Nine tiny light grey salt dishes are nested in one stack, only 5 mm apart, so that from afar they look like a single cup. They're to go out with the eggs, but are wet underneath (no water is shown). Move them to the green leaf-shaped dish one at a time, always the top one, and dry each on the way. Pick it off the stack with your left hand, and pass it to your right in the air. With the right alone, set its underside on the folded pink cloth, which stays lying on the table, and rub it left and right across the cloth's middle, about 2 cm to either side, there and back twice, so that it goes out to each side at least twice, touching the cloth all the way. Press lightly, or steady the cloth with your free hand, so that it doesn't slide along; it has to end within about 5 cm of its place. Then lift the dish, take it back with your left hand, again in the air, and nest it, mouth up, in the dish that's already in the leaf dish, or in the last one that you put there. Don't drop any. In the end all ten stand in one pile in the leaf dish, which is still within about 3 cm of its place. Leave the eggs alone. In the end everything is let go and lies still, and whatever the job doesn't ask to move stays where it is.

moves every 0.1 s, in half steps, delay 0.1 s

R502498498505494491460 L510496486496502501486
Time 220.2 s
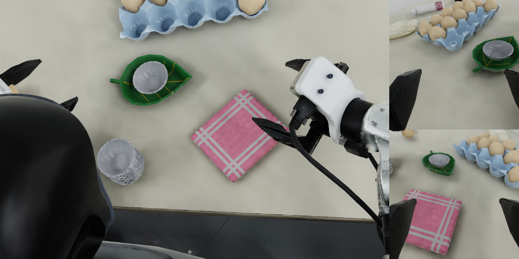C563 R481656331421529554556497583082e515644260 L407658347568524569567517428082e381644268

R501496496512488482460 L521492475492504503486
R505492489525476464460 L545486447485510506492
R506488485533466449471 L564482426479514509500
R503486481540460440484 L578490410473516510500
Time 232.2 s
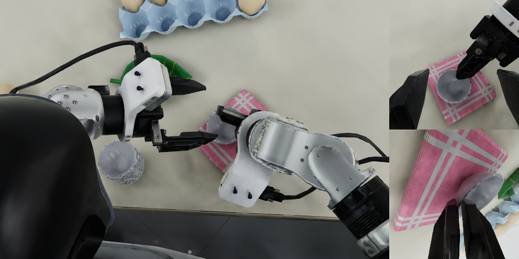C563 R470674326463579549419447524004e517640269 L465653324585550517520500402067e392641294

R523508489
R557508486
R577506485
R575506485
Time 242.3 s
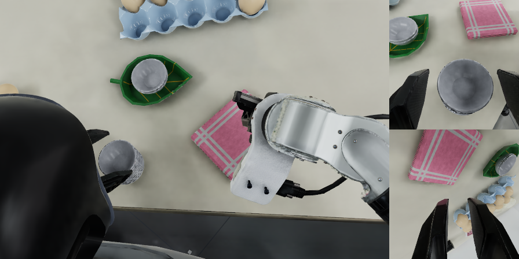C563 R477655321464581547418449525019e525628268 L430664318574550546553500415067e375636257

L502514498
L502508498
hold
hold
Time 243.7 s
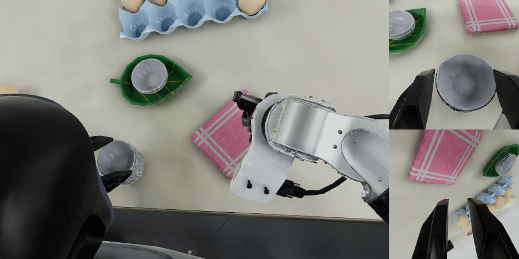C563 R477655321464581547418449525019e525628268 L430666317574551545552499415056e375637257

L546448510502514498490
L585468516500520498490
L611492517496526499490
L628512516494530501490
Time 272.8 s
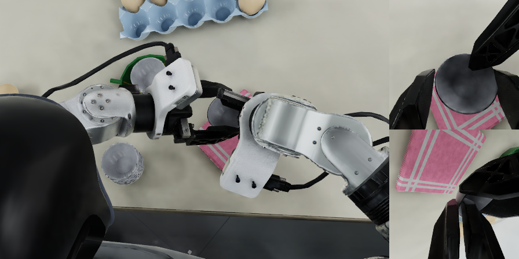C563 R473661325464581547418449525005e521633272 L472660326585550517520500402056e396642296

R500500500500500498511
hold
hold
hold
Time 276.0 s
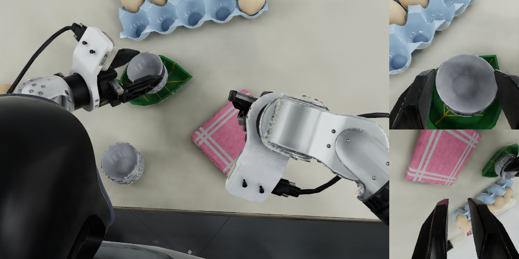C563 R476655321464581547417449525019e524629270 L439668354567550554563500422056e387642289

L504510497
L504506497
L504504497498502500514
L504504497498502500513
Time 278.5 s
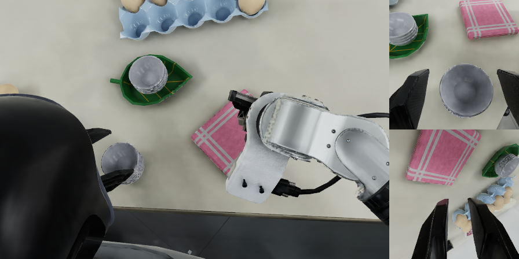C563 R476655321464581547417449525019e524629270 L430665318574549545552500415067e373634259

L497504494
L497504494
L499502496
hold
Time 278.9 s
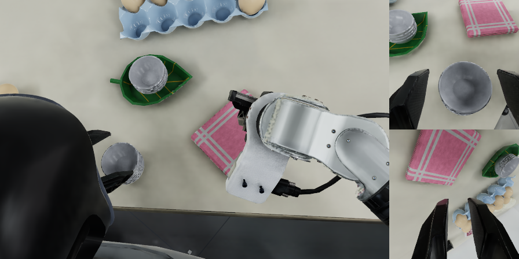C563 R476655321464581547417449525019e524629270 L430665318574550545552499415067e373634258

hold
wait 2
L500510500
L502520498
L502524500
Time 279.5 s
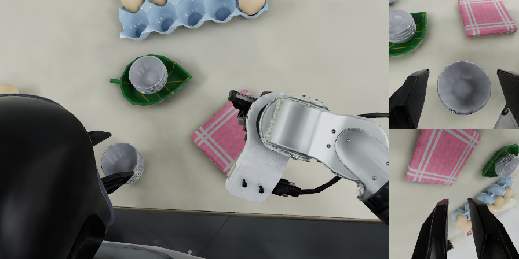C563 R476655321464581547417449525019e524629270 L430666317574550545552499415067e373634258

L502522500
L500512500
L500506500
hold
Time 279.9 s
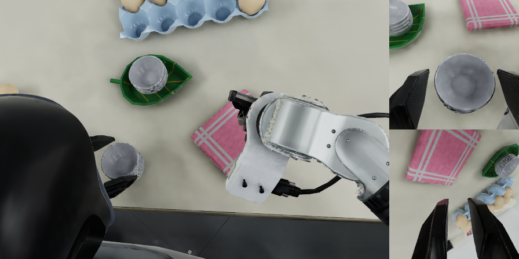C563 R476655321464581547417449525019e524629270 L430669317574550545553499415067e374635258

hold
hold
hold
L502500500500500500478
L502500500500500500478
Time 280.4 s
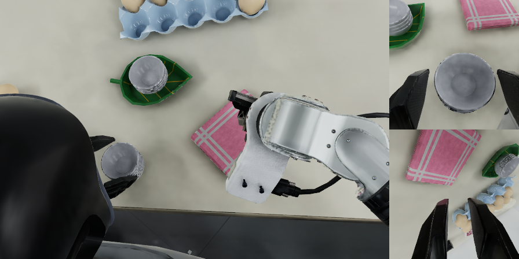C563 R476655321464581547417449525019e524629270 L430669317574550545552499415062e374635258

L502500502502500500488
L502500500500500500490
L500500500500500500490
L500500500500500500490
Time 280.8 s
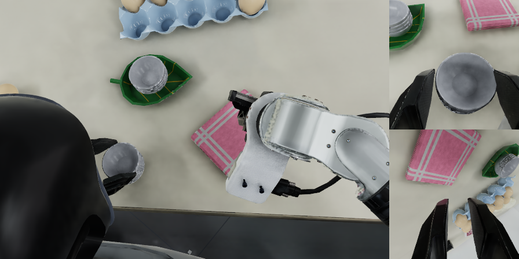C563 R476655321464581547417449525019e524629270 L430669317574550545552499415056e374635258

L500480500
L500460500
L519444503500506500490
L537442507500512498490
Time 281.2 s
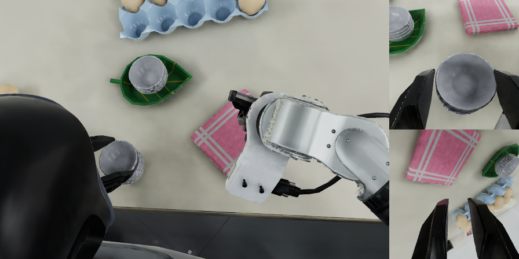C563 R476655321464581547417449525019e524629270 L431665317574550544551500414056e374635260

L579460515500522498490
L610482519496526499490
L628506516492530503490
L627526511489528506490
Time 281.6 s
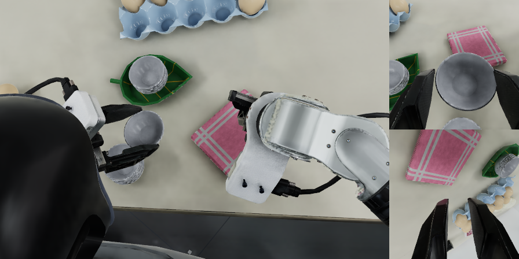C563 R476655321464581547417449525019e524629270 L446655322581546536539503408056e377637276

L613532510489526508490
L601530516493524507490
L571522514497516506490
L548516511499510504490
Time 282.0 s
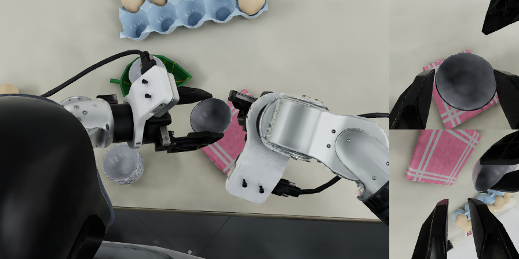C563 R476655321464581547417449525019e524629270 L467658324585549520523499403056e391641293

L521506509
L509498509
L503492506
L505490505
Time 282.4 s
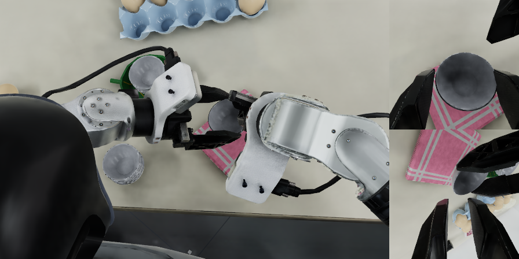C563 R476655321464581547417449525019e524629270 L471661325584551516520498402056e395642296

L503490506
L503490506
L503490506
L503492504
L503496504
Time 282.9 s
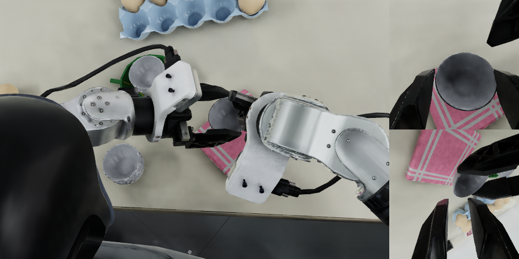C563 R476655321464581547417449525019e524629270 L471660325585550517520499402056e396642296

hold
hold
hold
hold
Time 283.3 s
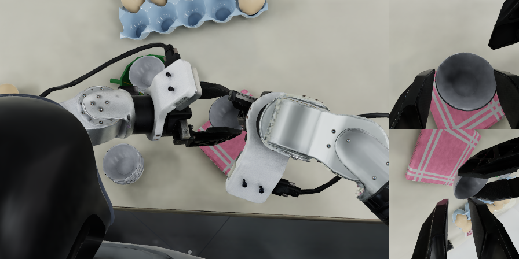C563 R476655321464581547417449525019e524629270 L472660326585550517520499402056e396641297

R499508504
R495516507
R490530516
R485540520
R488536518
R493528511
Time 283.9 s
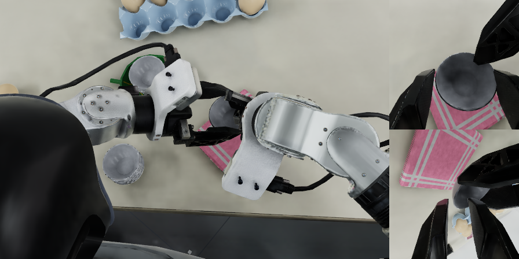C563 R474659324464581547418449525019e522632271 L472660326585550517520499402056e396641297

R497514505500498500480
R496506503500498500480
R498502500500498500493
hold
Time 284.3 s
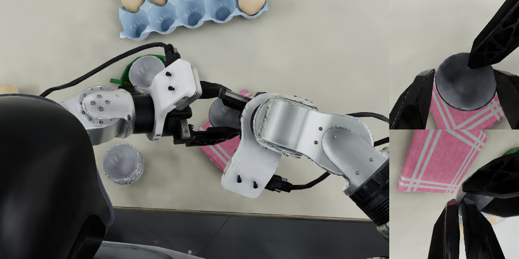C563 R474662325464581547418449525004e521633272 L472660326585550517520499402056e396641297

hold
hold
L500500498500502500514
L500500498500502500513
L500500498500500500508
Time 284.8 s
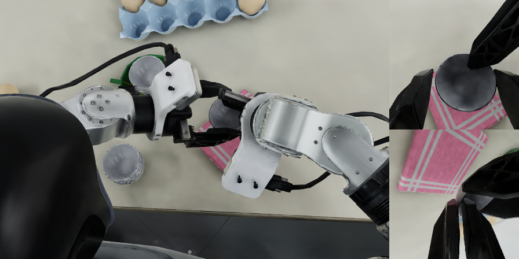C563 R474662325464581546417449524004e521633272 L472659326585550517520499402063e396641297

hold
hold
hold
R500514500 L490496499
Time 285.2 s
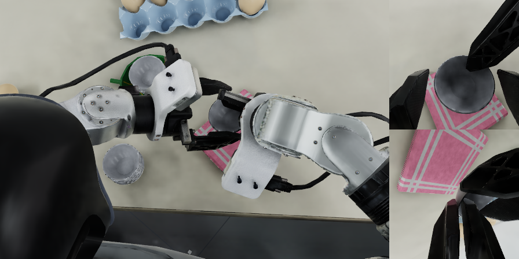C563 R474662325464581546417449524004e521633272 L472659325585550516519499402067e396641297

R500528500 L481488497
R499556496 L467474493
R499572496 L458464490
R502562498 L466470489
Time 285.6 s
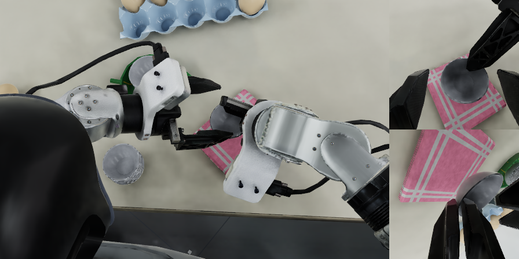C563 R473668324463580547418448524004e520635270 L468657325584550518520500402067e393640296

R504544499 L479476491
R492522499 L489488493
R482512499 L494496497
R477510497
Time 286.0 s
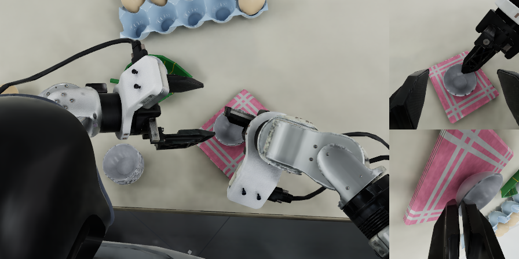C563 R472674325463580548418448524004e519638269 L464653324585550518520500402067e390638295

R477510495
R479510493
R479510493
R503508490
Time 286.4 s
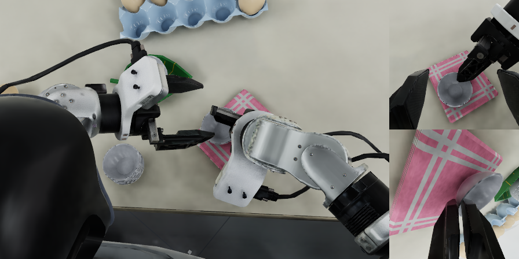C563 R468674326463579548418447524004e517640271 L464653324585550517520500402067e389638295

R527508488
R558508484
R576508483
R572508484
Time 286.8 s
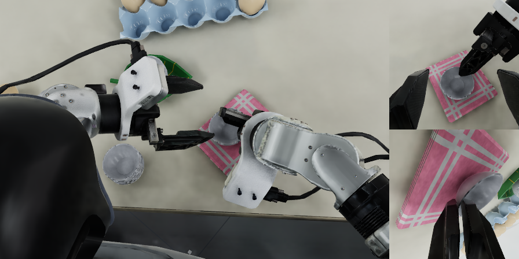C563 R473674325462579548418447523004e519637269 L464653324585550517520500402067e389638295

R559508488
R521508491
R493508495
R473508496
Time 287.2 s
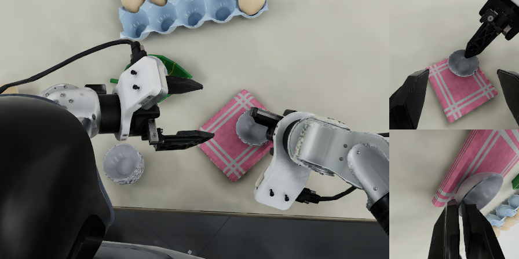C563 R481674325463579548418447523004e523633266 L464653324585550517520500402067e389638295

R467508495
R467510493
R467510495
R467510495
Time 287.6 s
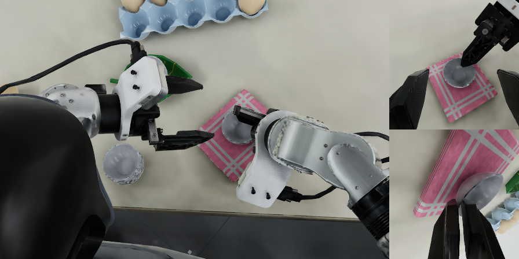C563 R475674325463579548418448524004e520637268 L464653324585550517520500402067e389638295

R467510493
R467508493
R467510493
R497510490
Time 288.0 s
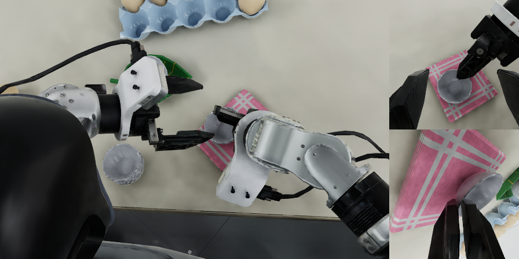C563 R469674326463579548418448524004e517639271 L464653324585550517520500402067e389638295

R525510488
R559508486
R576508483
R572508484
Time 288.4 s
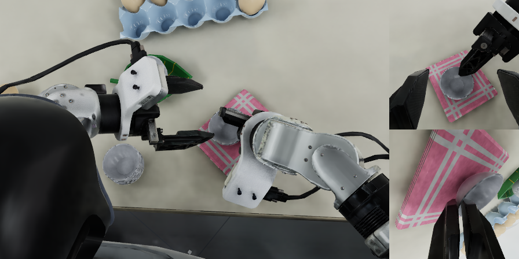C563 R473674325462579548418447522004e519637269 L464653324585550517520500402067e389638295

R559508486
R523508491
R493508495
R473508496
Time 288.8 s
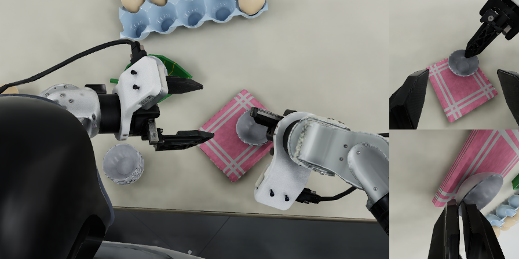C563 R481674325463579548418447523004e523633266 L464653324585550517520500402067e389638295

R467508495
R475494491
R485480492
R485450494 L508506503
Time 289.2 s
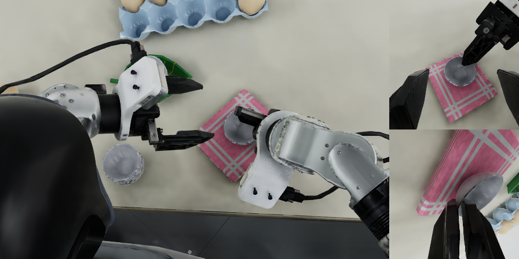C563 R476674325464580548418449524004e521636268 L464653324585550517520500402067e389638295

R484426500 L519514505
R486436500 L536526509
R492456497 L546534512
R497480496 L538530511502500502505
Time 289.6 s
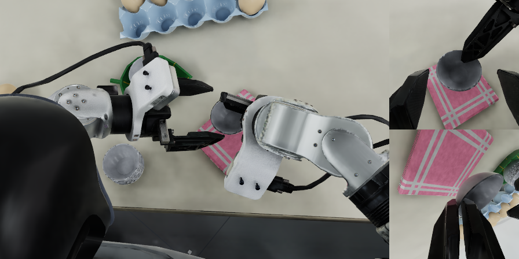C563 R474663325464581547417449524004e521633271 L468656324585550516520498402067e392640296

R500490498 L526522511502500502505
R500496500 L513510506
L508502503
L506496501
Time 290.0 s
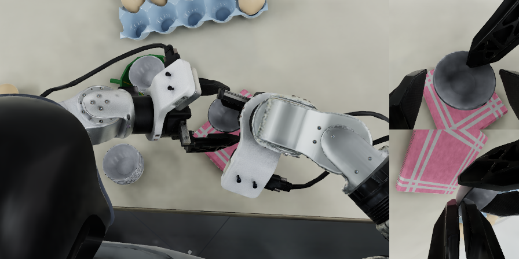C563 R474662325464581547417449524004e521633272 L471660325585551516520497402072e396642296

L504496501
L504494501
L504496501
hold
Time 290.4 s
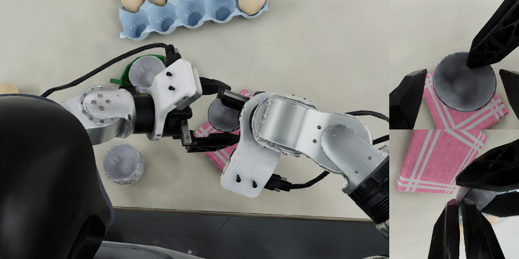C563 R474662325464581546417449524004e521633272 L472660326585550516520498402072e396642296

hold
hold
hold
L500500500502500500473
L500500500500500500473
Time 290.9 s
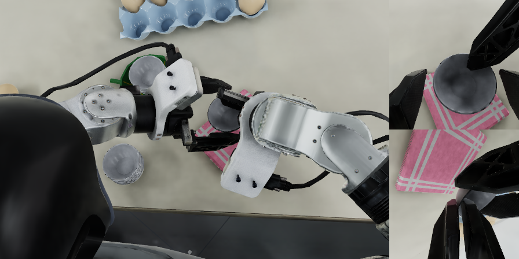C563 R474661325464581546417449524004e521633272 L472660326585550516520499402066e396642297

L500500500500500500485
L500500498500500500490
L500500498500500500490
L500500498500500500490
R500500500500500500516
R500500500500500500516
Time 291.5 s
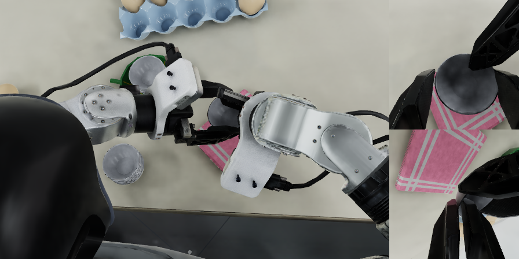C563 R473661325464581547417449524005e521633272 L472660326585550517520500402056e396642297

R500500500500500500512
hold
hold
hold
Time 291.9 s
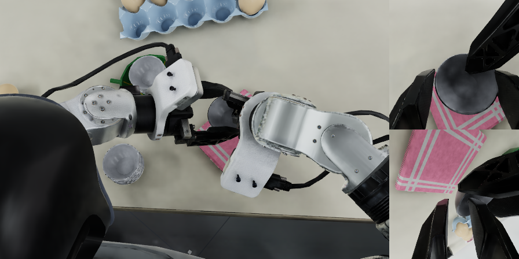C563 R473661325464581547417449524019e522632272 L472660326585550517520499402056e396642297

hold
R509484491
R516470482
R515464476 L486498514500494500490
R511466476 L471496526500488500490
R506480485 L437494555500474500490
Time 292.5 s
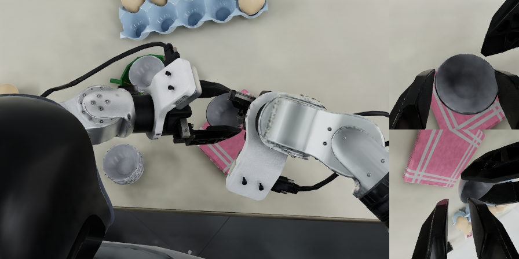C563 R476656322465581547417450524019e524630270 L471660327584550519522500402056e395641296

R501492494 L414490577500464500490
L398492593500458498490
L398494597501456496490
L404506590502458498490
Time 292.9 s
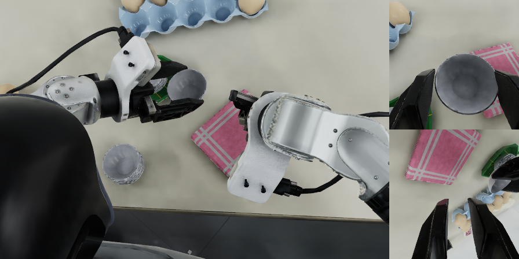C563 R477654321464581547417449524019e525628269 L455660340578551536542500409056e389640293

L413514583502462498490
L436520561502472500490
L455522541502480500490
L477512521502490500490
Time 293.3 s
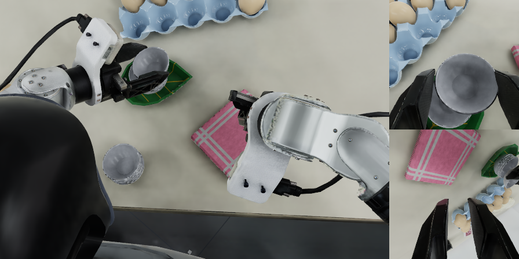C563 R477654321464581547417449524019e525628269 L442663352570551551560499420056e387640292

L490504512
L495498507
L499496504
L498496502
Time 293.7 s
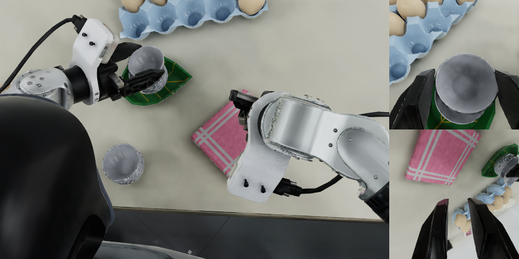C563 R477654321464581547417449524019e524628270 L441664354568550553562499421056e387640291

L498496502
L498498502
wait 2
L496504499
L491508495
L489520493
L491528493498500502490
L495526497
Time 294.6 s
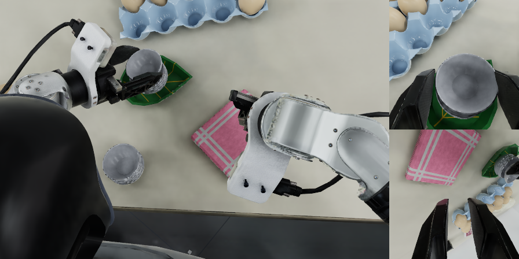C563 R477655321464581547417449524019e524628269 L439666353568550554562499422056e387641290

L499522496
L499514496
L501510496
L501506496498502498514
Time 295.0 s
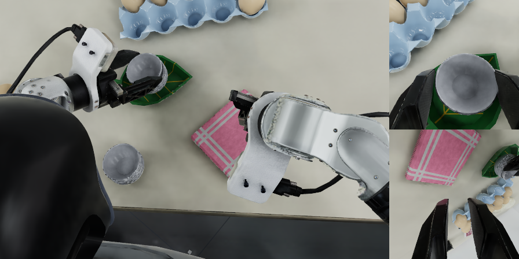C563 R477655321464581547417449524019e524628269 L439669353568551554562499422056e387641289

L502506498498502498513
L502506498498500500508
L502506498
L501504496
